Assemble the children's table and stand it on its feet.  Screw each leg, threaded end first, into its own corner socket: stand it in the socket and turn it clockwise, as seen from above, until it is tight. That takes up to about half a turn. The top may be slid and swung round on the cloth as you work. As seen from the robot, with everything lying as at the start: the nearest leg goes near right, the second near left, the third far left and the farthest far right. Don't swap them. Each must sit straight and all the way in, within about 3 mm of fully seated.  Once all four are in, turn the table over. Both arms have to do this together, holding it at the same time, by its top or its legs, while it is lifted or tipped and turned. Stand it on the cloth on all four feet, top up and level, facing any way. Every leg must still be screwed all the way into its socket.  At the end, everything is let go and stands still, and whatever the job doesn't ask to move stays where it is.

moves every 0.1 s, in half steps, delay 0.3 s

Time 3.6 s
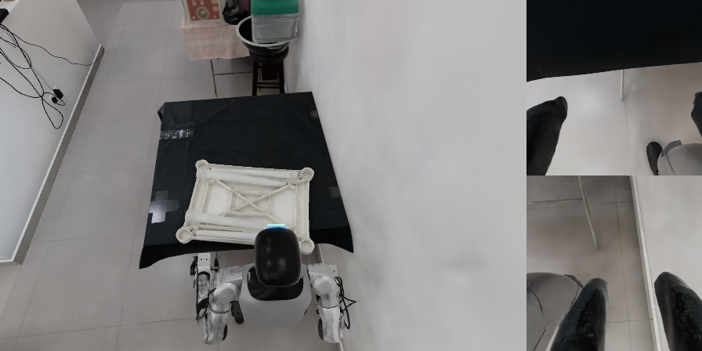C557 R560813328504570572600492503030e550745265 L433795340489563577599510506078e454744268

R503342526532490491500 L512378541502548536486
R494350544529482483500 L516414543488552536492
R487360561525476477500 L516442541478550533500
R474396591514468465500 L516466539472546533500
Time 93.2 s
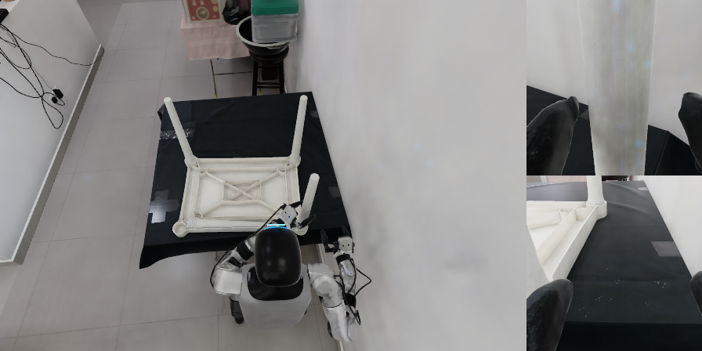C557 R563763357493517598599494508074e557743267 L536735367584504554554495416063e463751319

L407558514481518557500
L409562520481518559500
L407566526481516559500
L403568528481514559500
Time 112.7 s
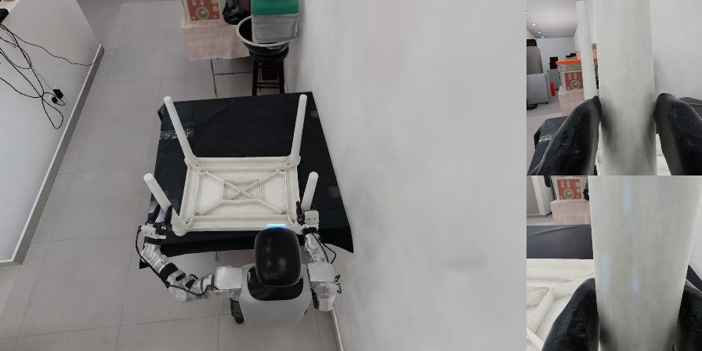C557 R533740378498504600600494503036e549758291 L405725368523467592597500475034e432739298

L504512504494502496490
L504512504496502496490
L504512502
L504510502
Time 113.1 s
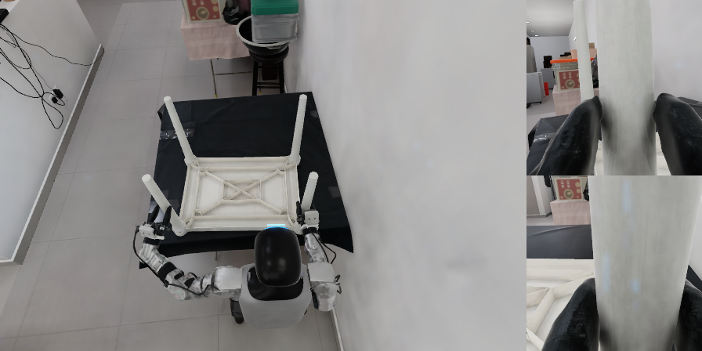C557 R533740378498504600600494503036e549758291 L404725368524468591596499474034e432738299

L504510502
L504510502
L502508502
L502506502
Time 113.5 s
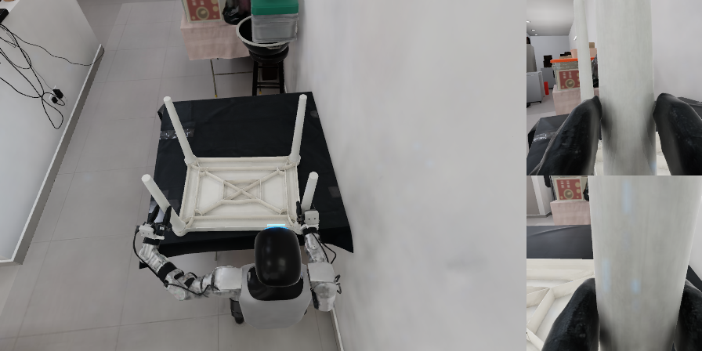C557 R533740378498504600600494503036e549758291 L404725368524468591596498474034e432738299

L502506500
L502506500
L500506500
L500506500
L500504500
L500504500
L500504500
L500504500
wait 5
L500504500498500500523
L500504500498500500523
L498500500500498502518
L492472498508496508500
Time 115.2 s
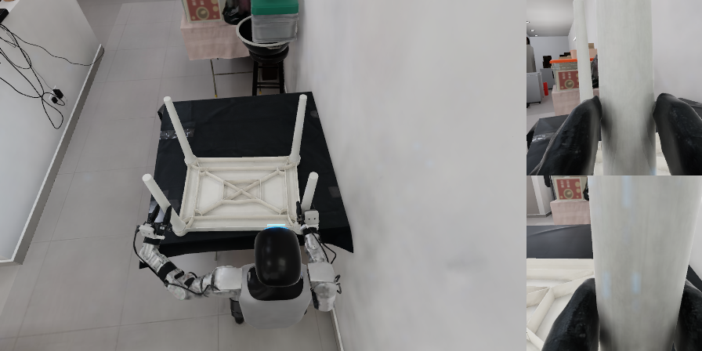C557 R533740378498504600600494503036e549758291 L405725368525468591596497473035e432738299

L496490506500466508500
L499512514492438508500
L507524520486422505500
L507522528484420505500
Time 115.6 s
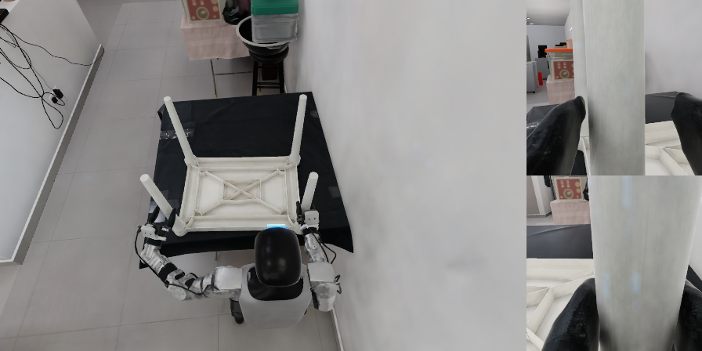C557 R533740378498504600600494503036e549758291 L405729368522472593597494475055e433739297

L499528524482418501500
L493534520480416497500
L485540513480416493500
L482540509480416491500
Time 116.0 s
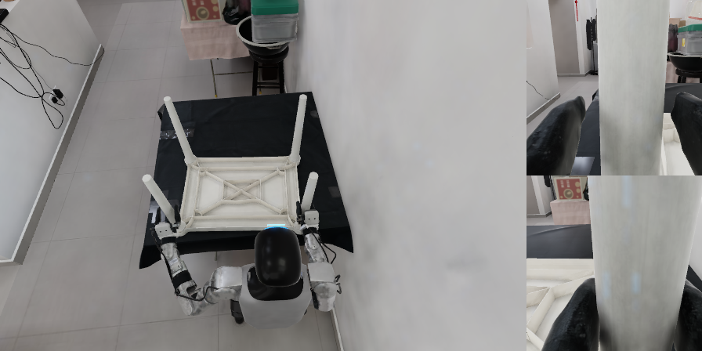C557 R533740378498504600600494503036e549758291 L404735371477482596597494522055e440746289

L478544501482416489500
L476546497482416489500
L481536485486414493500
L489520479490414498500
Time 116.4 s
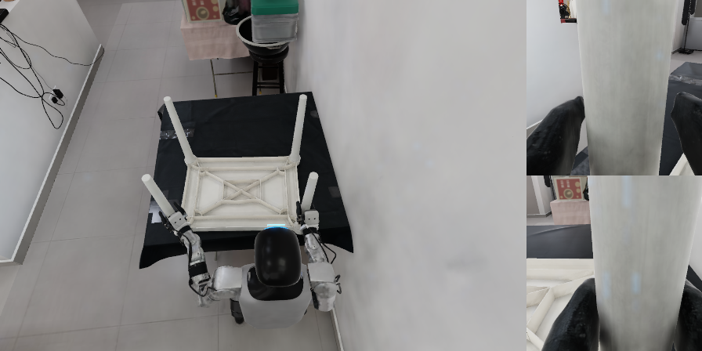C557 R533740378498504600600494503036e549758291 L401742373431495573573493568055e447751297

L497506476494416502500
L499500474496416504500
L501500480496446504491
L506502492494476504491
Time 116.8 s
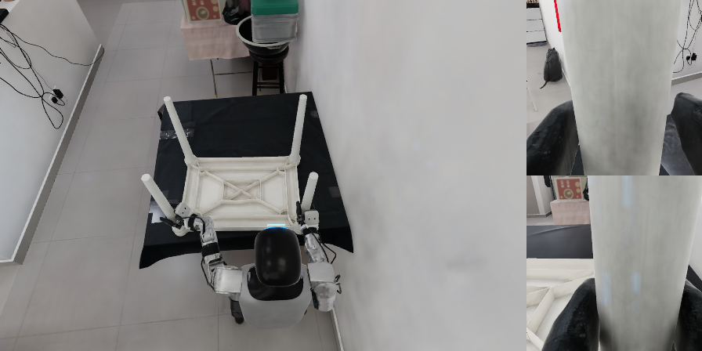C557 R533740378498504600600494503036e549758291 L398747371404503528528495596055e454751314

L506494498498496506460
L508488508502502506460
L508486510502504506463e514498509
L508486510502504506463e516498509
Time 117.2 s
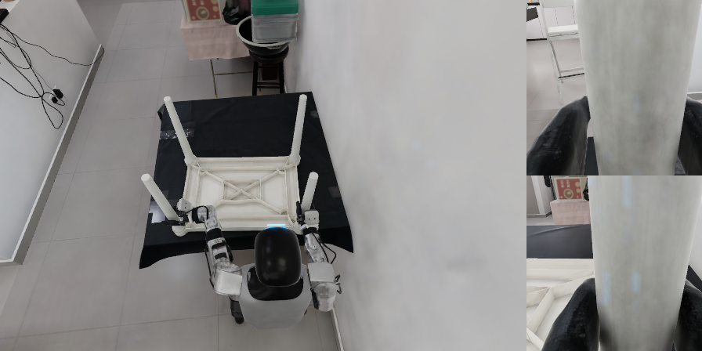C557 R533740378498504600600494503036e549758291 L398748367400504497497498600043e457746325

L505494514502524504463
L503502520502548502490
L507506522502562500490
L511508525502566498490
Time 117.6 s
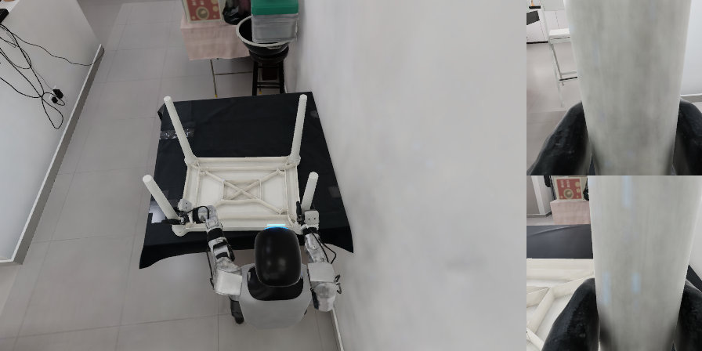C557 R533740378498504600600494503036e549758291 L398748368400502499499498600038e458747324

L513506523502566498490
L513504523502566496490
L515502521500566496490
L515500519502566496490
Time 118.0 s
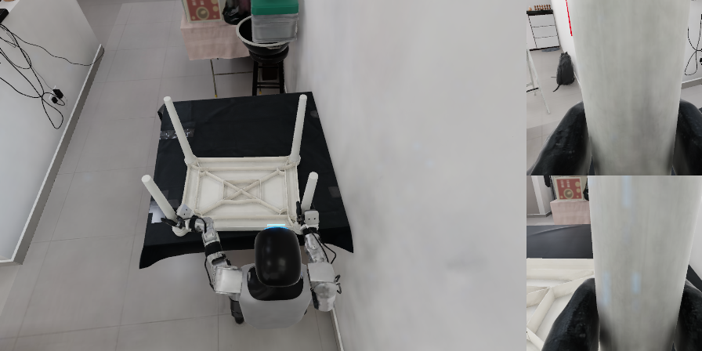C557 R533740378498504600600494503036e549758291 L398749371406500533533498594038e457752312

L517500517502566496490
L517500515502566494490
L518502511502566494490
L516504509504566492490
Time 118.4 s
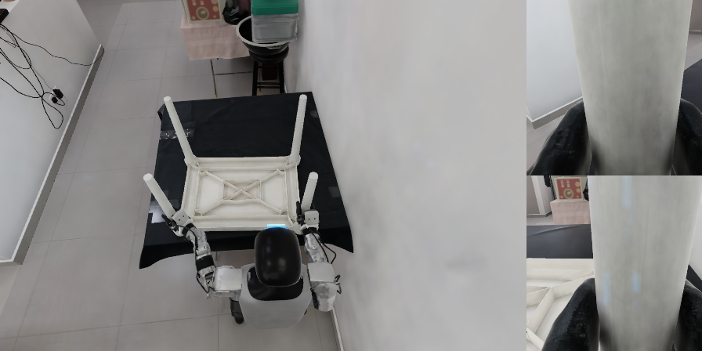C557 R533740378498504600600494503036e549758291 L400750374426501568568499574038e450753301

L516504505504566492490
L518504503502566492490
L518504497502566494490
L518506495500566494490
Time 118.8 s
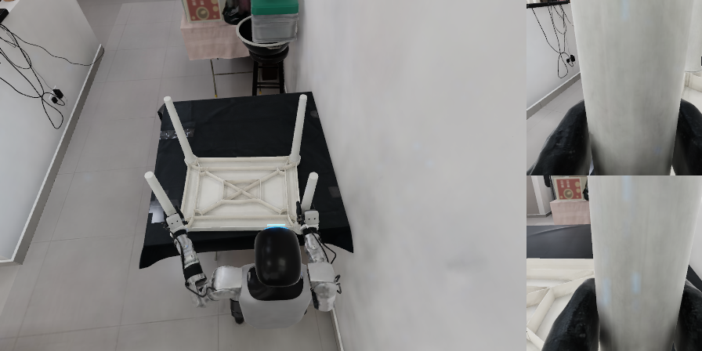C557 R533740378498504600600494502036e549758291 L402750377458502591591499542038e443749295

L518500493500566494490
L518494491500566494490
L513494489500544494490
L509496486502522494490
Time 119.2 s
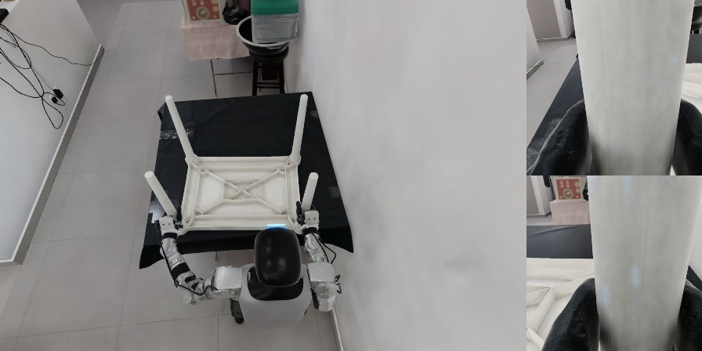C557 R533740378498504600600494502036e549758291 L405750379497503600600498503038e437744297

L506494490504508496490
L502494494504504496490
L502494494504502496490
L502494494504502496490
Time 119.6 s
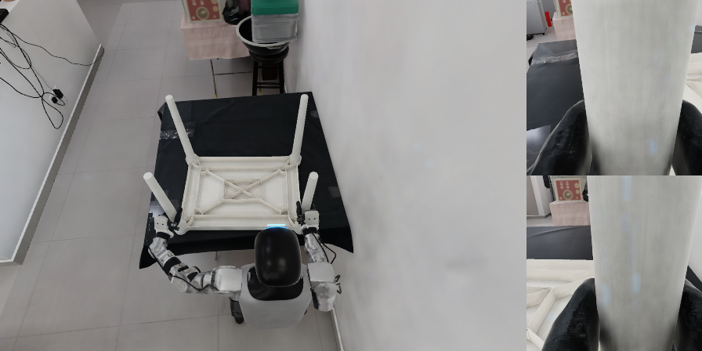C557 R533739378498504600600494502036e549758291 L407750378520504598598496480038e433739304

L502492496
L502494498
L502494498
L502496500
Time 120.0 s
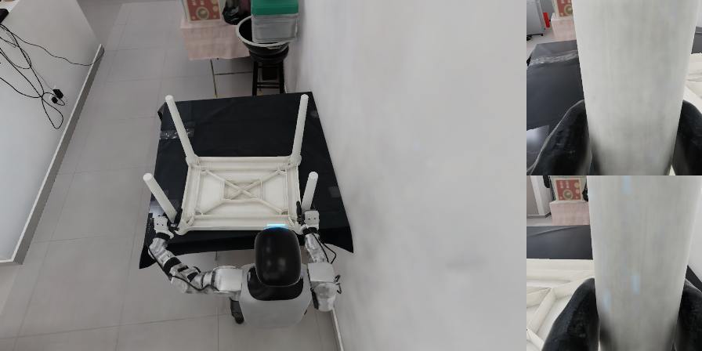C557 R533739378498504600600494502036e549758291 L407750378521503598598496480038e433739304

L502496500
hold
hold
hold
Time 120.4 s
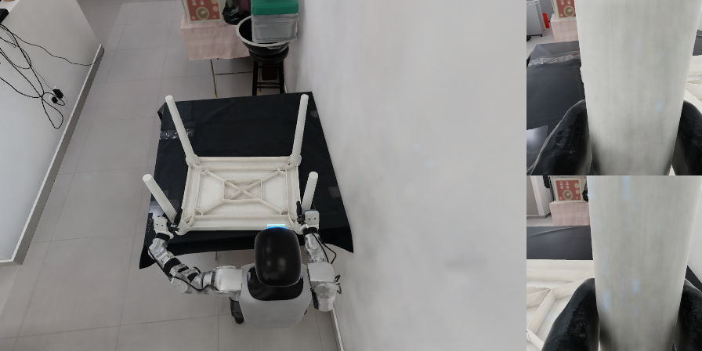C557 R533739378498503600600494502036e549758291 L407749377521503598598495479038e433739304

hold
R496488506498498500490 L496486492
R493474512498496500490 L493474482
R481480523498490500490 L488478463500498500490
R475492531500486502490 L484486449500496502490
R462500548500482502490 L479492431500494502490
R453504560500478502490 L478496419500492502490
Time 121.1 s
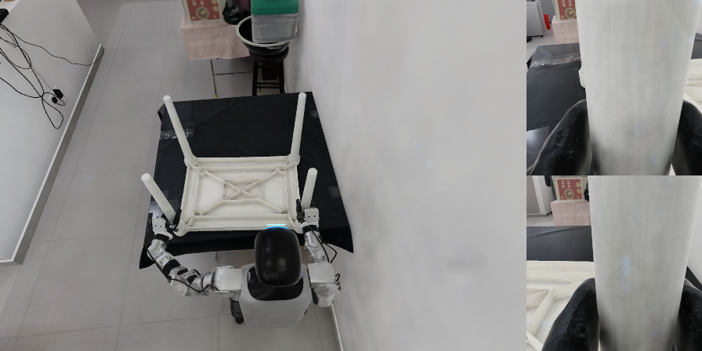C557 R532737379497504600600494504036e549758295 L406747375520502598598494480038e433739301

R441504569500476502490 L480498413500492502490
R435504571500474502490 L482496413500492504490
R425504575498474502490 L484496415502492504490
R421506574498472502490 L488494419502492504490
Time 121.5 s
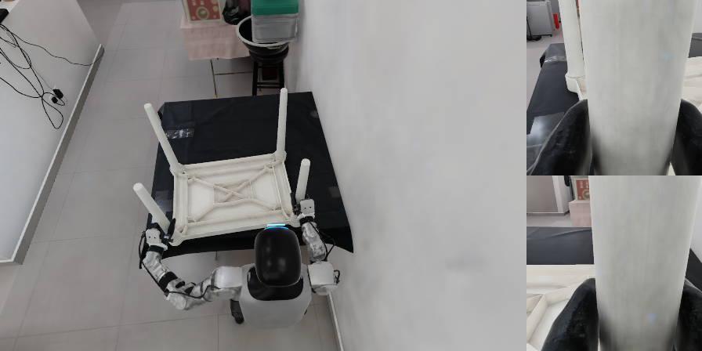C557 R526736387486504599599494514036e549758305 L402746363515502599599493485038e433739290

R417506574498474500490 L491494426502494504490
R411508572498474502490 L495492432500494504490
R417506560498478502490 L497492444500494504490
R426508549498480500490 L500492454500496504490
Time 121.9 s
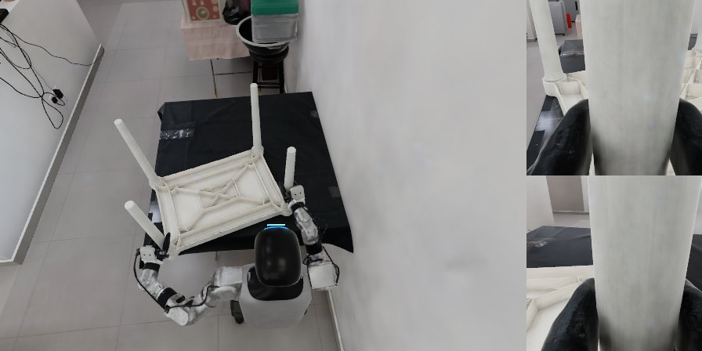C557 R514736400472504596596494528036e546755318 L399747348509501600599493491038e436739280

R445520532498484500490 L499504470
R455530522496488500490 L501512480
R468526509496490500490 L499512484
R474520501494492500490 L498506490
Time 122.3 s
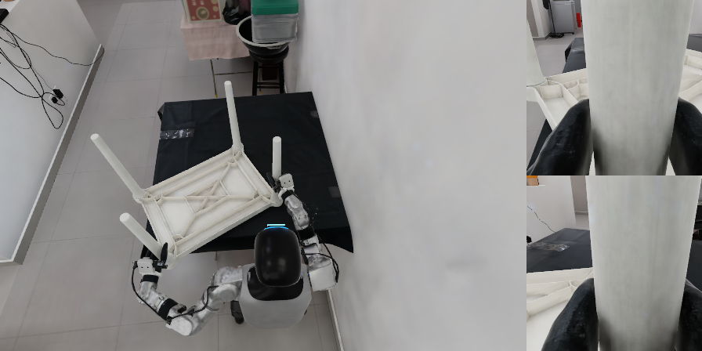C557 R503736411462503593592494538036e542750328 L399747339505501600600492496038e439739274

R480516497494494498490 L498502494
R482514497494494498490 L498500496
R482514497494494498490 L498500496
R482514495494494498490 L498500496
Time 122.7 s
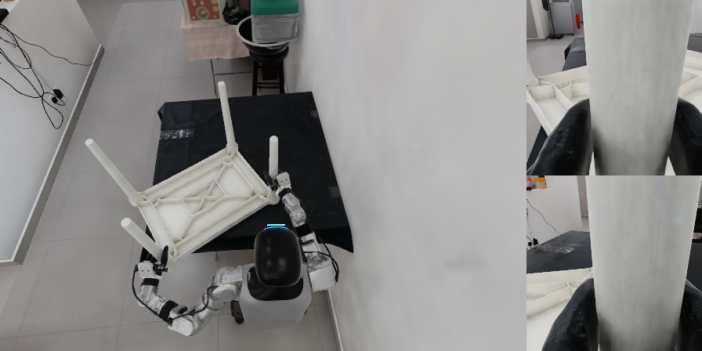C557 R500738413460501592591494540036e541749329 L399748337505501600600493495038e439739274

R482514495492494498490
R482514495494494498490
R482512495494496500490
R482510495494496500490
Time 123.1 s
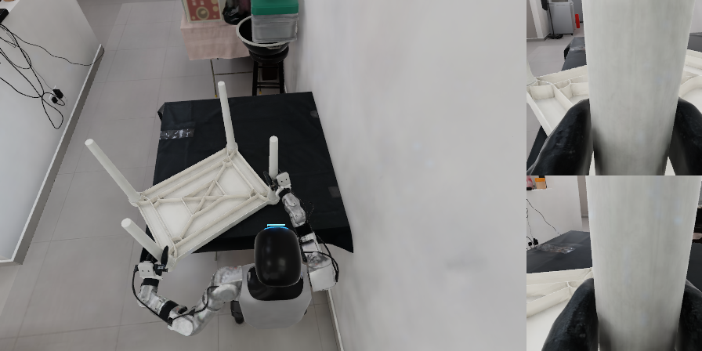C557 R500738413460501592591494540036e541749329 L399749337505501600600493495038e439739274

R484512497494496500490
R484510497494496500490
R484510495494496500490
R486510495494496500490
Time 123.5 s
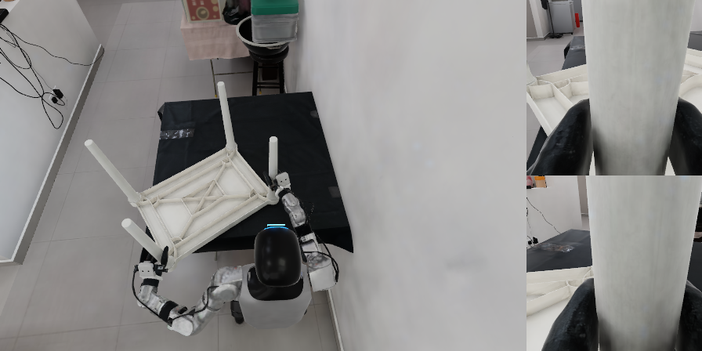C557 R500738413460502592591494540036e541749330 L399749337505501600600493495038e439739274

R486510495494494500490
R486510495496494500490
R484510495496494500490
R486510495496496500490
R488510497496496500490
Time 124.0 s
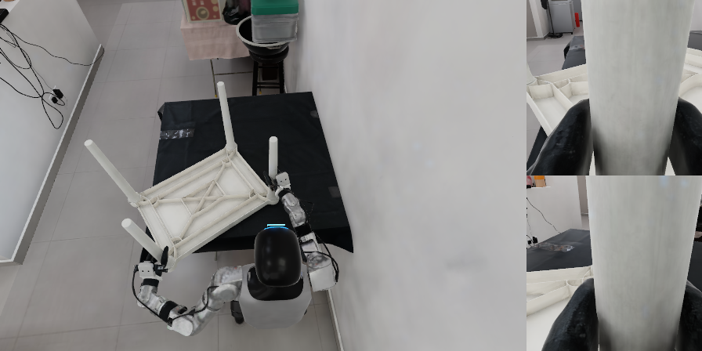C557 R500738413460502592591494540036e541749330 L399749337505502600600494495038e439739274

R488510497
R490510498
R492508496
R492508496
R490508496
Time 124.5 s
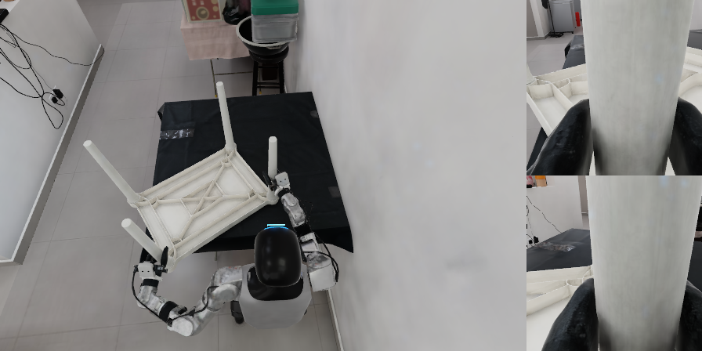C557 R499738413459502591591494541036e541749330 L399749337505502600600494495038e439739274

R492508498
R492508498
R490508496
R490508496
R492508496
R492508496
R492508498496496500540
R492508498496496500540
R494508498496498500533
R510504504498504500513
R535500472500506500500
R553498434
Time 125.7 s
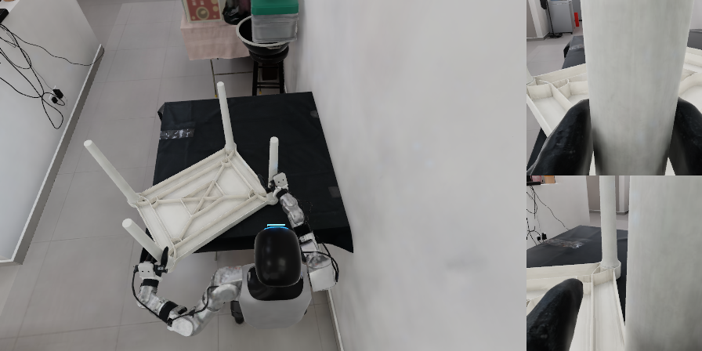C557 R496739411455504589589494545067e540749329 L399749337506502600600495494038e439739274

R566494409 L516500505500510500490
R568486407504506500500 L534500510500526500490
R590498420504512500500 L559502515500536500490
R609508433504520500500 L579504516500544498490
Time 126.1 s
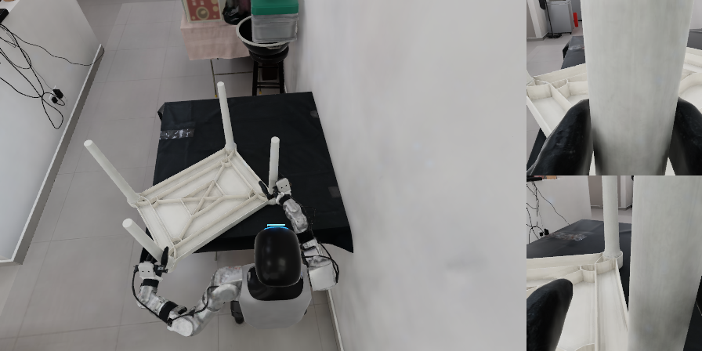C557 R500742404455506589589496545074e544753323 L400749337506502600600495494038e439739274

R628522452506526498500 L605506515498552498490
R636524462508528500500 L624508514498560498490
R642528464506530498500 L634508512498558498490
R644532462504532498500 L634512510496554498490
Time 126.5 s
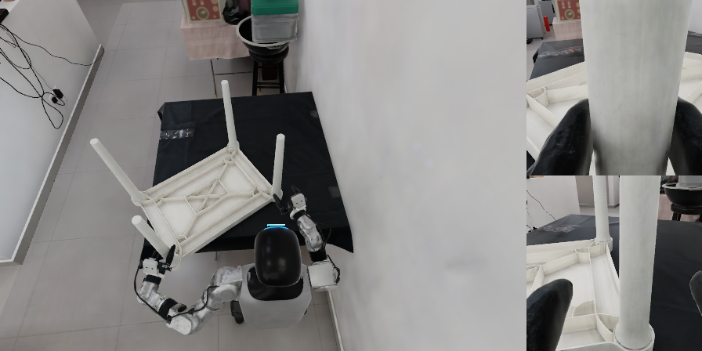C557 R516744390463506593593496538074e552757307 L408747339525501597597496475038e439739275

R636538450500530496500 L632510508496550498490e507498488
R631540438498528496500 L634512508494548498490e502496492
R610540417492520496500 L638514506494548498490
R595538402488516493500 L644516503494550498490
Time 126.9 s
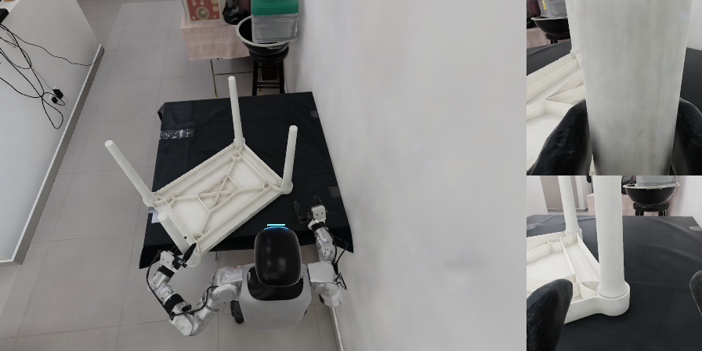C557 R539751384478505597597496522074e556756292 L429747343554500584584497446037e440740274

R575536389486512493500 L636518500492548500490
R565530385486510493500 L634518500492546500490
R541514424492506494500 L634520500492540500490
R526500465496504494500 L634522504492534500490
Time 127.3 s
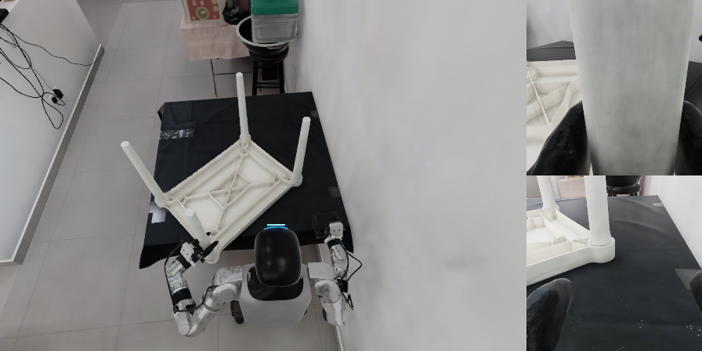C557 R556760369489512599599496512074e556751278 L451746345574499567567498426037e440740274

R517500489 L634522508490532502514
R514502491 L632520514490530502507
R514502491 L619522523490526502505
R512502491 L607524531488520499500
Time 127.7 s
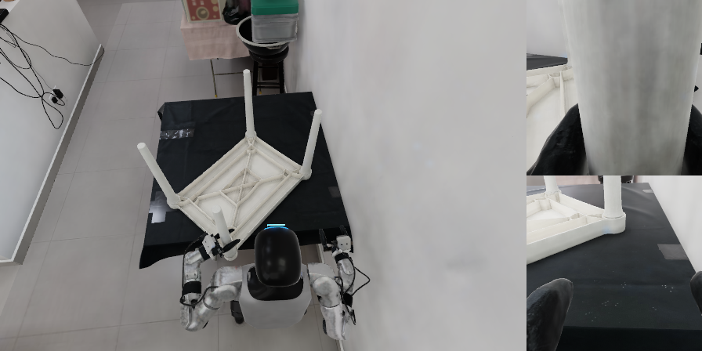C557 R561762358491516598599495510074e554746269 L473745347587498549549498413038e440743279

R510502492 L600514543488514501500
R506502494 L598504552486506501500
R504502496 L591496562486500501500
L585488568490496502500
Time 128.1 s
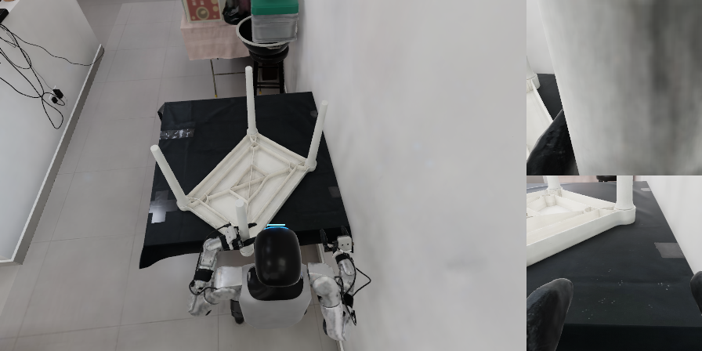C557 R562762358492517598599494509074e554746268 L493744352594499533533500406045e443748290

L581486578492488502500
L578488590492482502500
L578488596492476502500
L576488600492474504500
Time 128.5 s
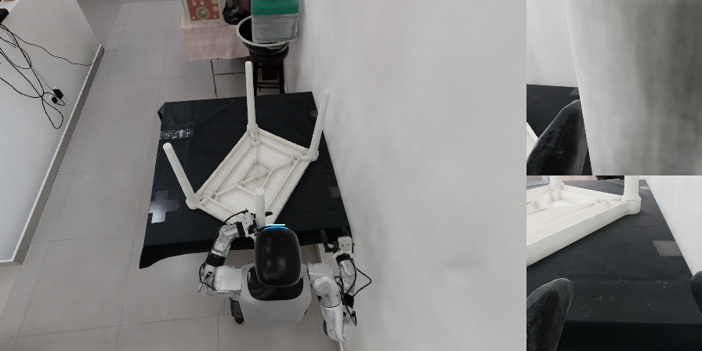C557 R562763357492517598599494509074e555745268 L508740362595499530530498405045e448751305

L572490597494468506500
L570488595494466506500
L570498595496464506500
L574506597496464506500
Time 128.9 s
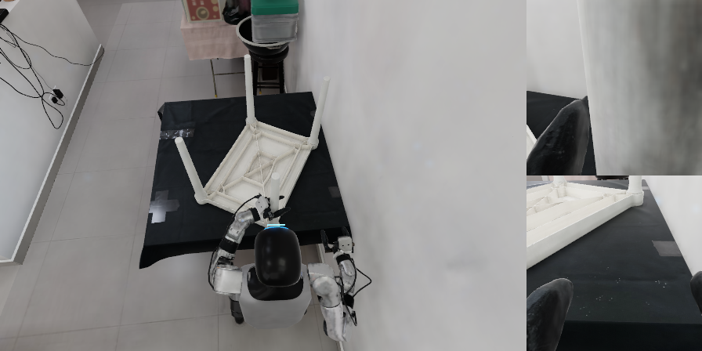C557 R562763357492517598599494509074e555745268 L520735378591499541541496409045e458750318

L564512585498468506500
L555516571498472508500
L540516548498480508500
L533518534498486508500
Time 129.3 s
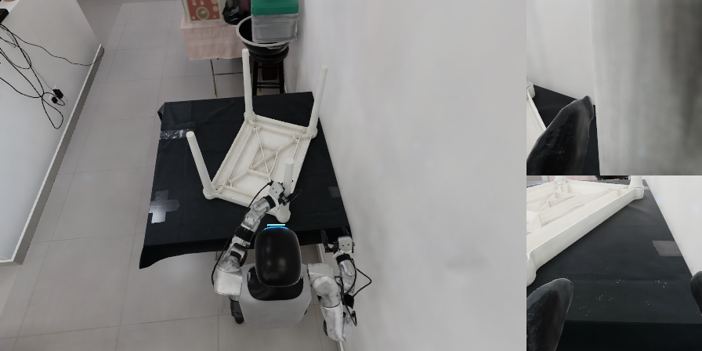C557 R562763357492517598599494509074e555745268 L530732394581499558558494419045e471746328

L525516513500494508500
L520516505498496508500
L520516497498498510500
L518516497498498510500
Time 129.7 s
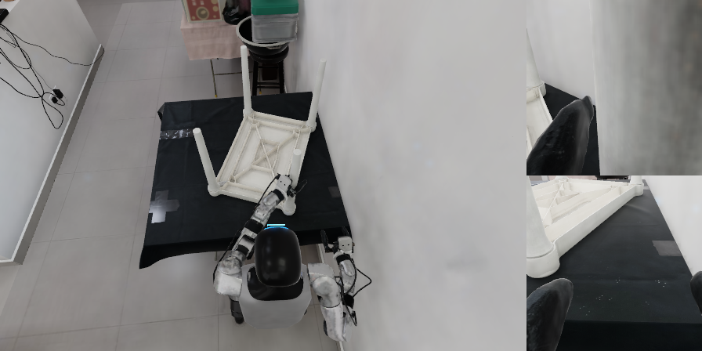C557 R562763357492517598599494509074e555745268 L535732403574499567567493426045e478741332

L518516497498498510500
L520516495498500510500
L518514493498502508500
L514510495498502506500
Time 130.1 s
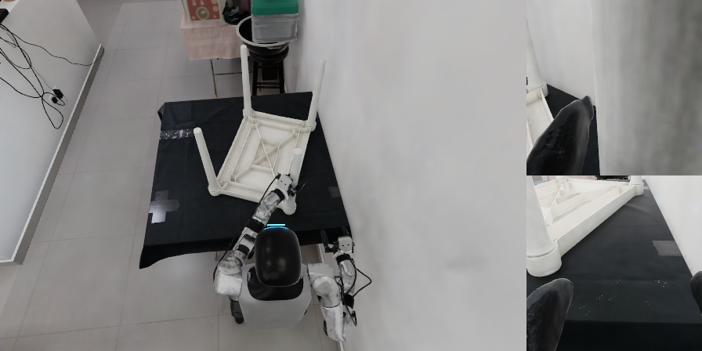C557 R562763357492517598599494509074e555745268 L535732403573498568568494427045e479741332

L512510495498502506500
L510506494
L508504494
L506500494
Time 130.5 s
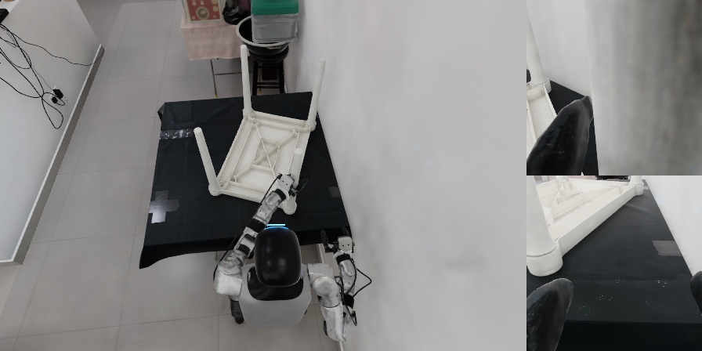C557 R562763357492517598599494509074e555745268 L536733404572501569569495428045e479741332

L504496496
L504496496
L504496498
L502496498
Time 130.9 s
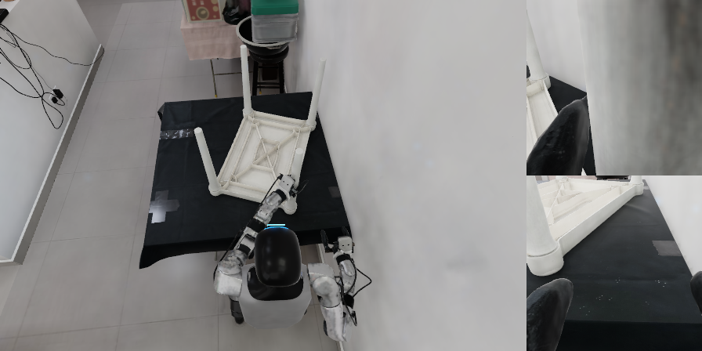C557 R562763357492517598599494509074e555745268 L536734404572503569569496428045e479740332

L502496498
L502496500
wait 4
L496498496500500498531
L492498494500500500531
L465498468500500500518
L436502447
L425496435517498517500
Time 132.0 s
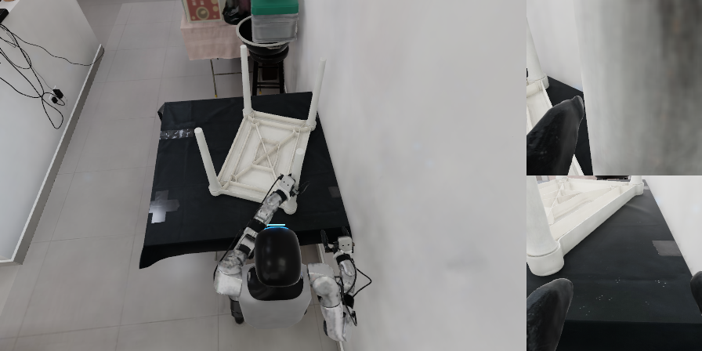C557 R562763357492517598599494509074e555745268 L537734403573502568568495427065e479741331

L431486433537498534500
L456484446559496561500
L474484463575492577500
L487484481582490590500
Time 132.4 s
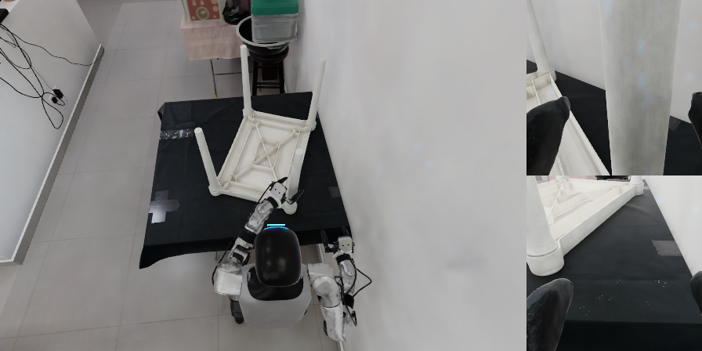C557 R562763357492517598599494509074e555745268 L526735394572503569569503428075e471747326

L492484490586490594500
L494484496584490598500
L494484500582490600500
R473504523506496502500 L492482504580490600500
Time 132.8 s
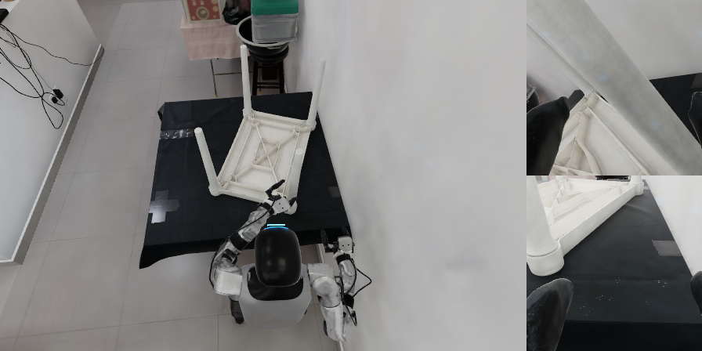C557 R562763357492517598599494509074e555745268 L524731387570506572553563443075e459746326

R446510544512490503500 L488482505580490600500
R425516559516488503500 L488480507577492602500
R419520558514486503500 L488476509575492604500
R417520558514486503500 L493474520571494601500
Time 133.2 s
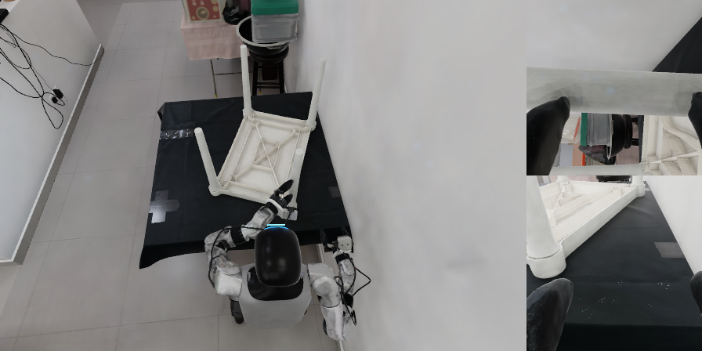C557 R560763359491515598599495510074e554747269 L526728385565510576500599487075e455734335

R415518558514484503500 L497474528568494597500
R413518558514484503500 L502470544560494589500
R413518558514484503500 L506464554554494581500
R415518560514488503500 L509454562541494566500
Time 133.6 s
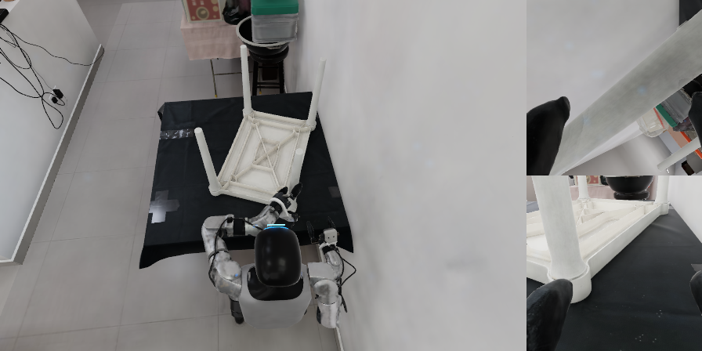C557 R548765370484505599599496517074e551753279 L528725384559513580441575531075e455718342

R417516562514492503500 L511448567534494556500
R429510567510506500500 L507436562522494539500
R443504571508520498500 L502432554515494527500
R459496576504534498500 L494432542509494514500
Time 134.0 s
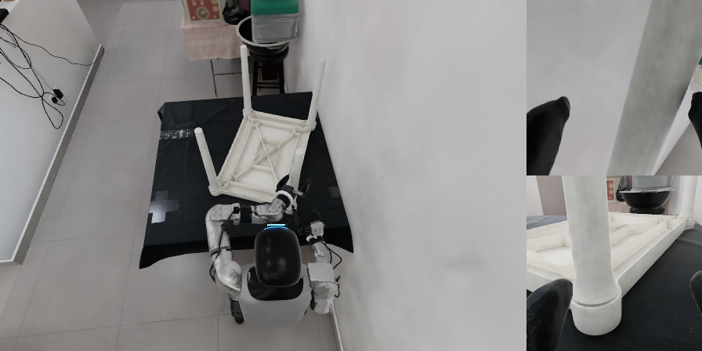C557 R535767381478496597598496522074e546758290 L532720391554514583417525550075e461705345

R468490579502542496500 L493432532508494506500
R474488579502548496500 L491442524504494498485
R478486579502550494500 L489454518500494494485
R478492549502530496486 L489466516500494490491
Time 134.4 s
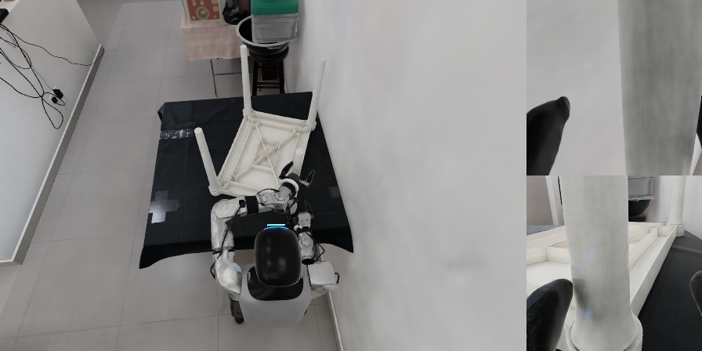C557 R529768394494492600600496505074e538759303 L534712397551517584415502552075e466696345

R479496519500510496486 L489470514500496490500
R482492505502498498460 L489472514502496490460
R478482507504496498460 L489474514502496490460
R484482507504496498460 L487472513502494490460
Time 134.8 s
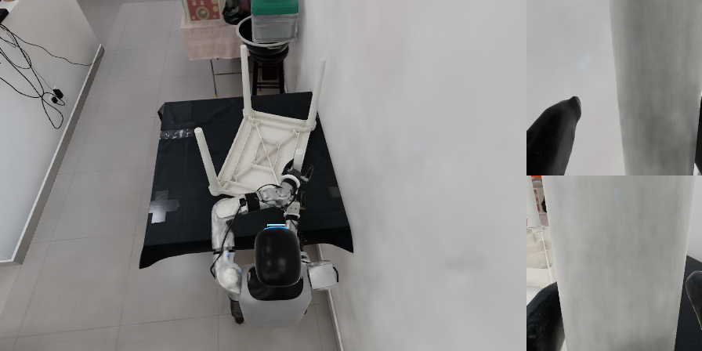C557 R529768406521493598598495479065e532756316 L535708398551518584414500552060e467693344

R484482507504496498461 L492474510500496490469
R486484507504498498461 L494476510502496490469
R488484507504498498461 L496476508502498492469
R490486506506498498490 L496476506504498494490
